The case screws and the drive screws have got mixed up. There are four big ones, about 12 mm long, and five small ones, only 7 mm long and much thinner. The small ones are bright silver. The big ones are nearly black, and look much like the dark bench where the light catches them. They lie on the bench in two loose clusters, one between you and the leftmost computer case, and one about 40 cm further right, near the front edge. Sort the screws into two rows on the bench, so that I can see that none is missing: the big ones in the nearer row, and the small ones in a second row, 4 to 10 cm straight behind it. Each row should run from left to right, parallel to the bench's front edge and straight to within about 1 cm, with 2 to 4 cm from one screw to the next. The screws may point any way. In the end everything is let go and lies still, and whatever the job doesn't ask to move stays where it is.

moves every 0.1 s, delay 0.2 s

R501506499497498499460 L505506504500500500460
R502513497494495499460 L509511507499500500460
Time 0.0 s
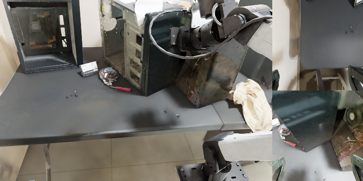C538 R541563393487554583599501515098 L391567372495590544599498516098

R503528494490492498460 L520524516499501500460
R504542492487490497471 L528532522500500500471
R504555488485487496480 L536542531501499501480
R504559485486485496494 L539545536503497501494
R503562484486484496500 L541549543505495501500
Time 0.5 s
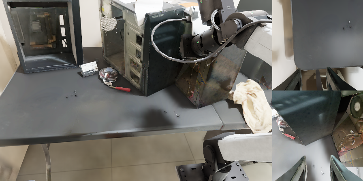C538 R543575392484565574598501520030 L401580376498592538600498510031

R502562484487483496500 L541553548505494501500
R501559487489483496500 L541556550505493501500
R501557490490483496500 L541556550505493501500
R501552492491483496500 L538551547506494500500
R501549494492484496500 L536548544506494500500
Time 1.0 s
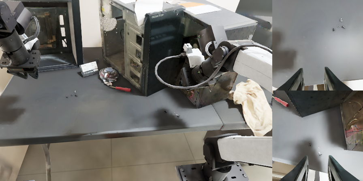C538 R548602384480581554594500535030 L421604389497593535600501508031

R500542495494485497500 L531543538506495500500
R500537496495486497500 L528540533505495500500
R499527499497488497500 L521534526505496500500
R499521500497490497500 L517529521504496500500
R499513501498492498500 L510521515503497500500
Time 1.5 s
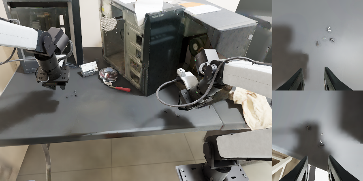C538 R549621381478590538588501548030 L434623401496593537600501510031

R499508501498494499500 L507516510502498500500
R499505500499496500500 L503510506
R499502500499497500500 L501506503
L501505501
L500505499
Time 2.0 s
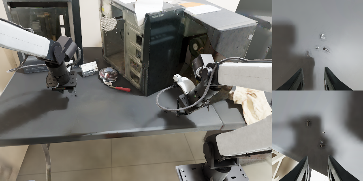C538 R549625381478591535584500554030 L437628405496592539599499511031

L500505499
L500506498
L500505498
L500504498
L499502499
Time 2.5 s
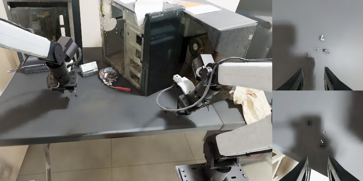C538 R549625381477591534584500555030 L438629405495592539599500512031

hold
hold
hold
L498502501494497499485
L496504503488495498485
L494505506481492496492
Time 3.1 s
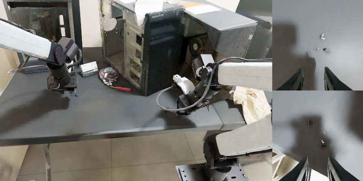C538 R549625381477591534583501555030 L437630405495592538599501512024

L492503507477490493500
L489504503475489492500
L490506496474489492500
L494506488476492492500
L497504484479493493500
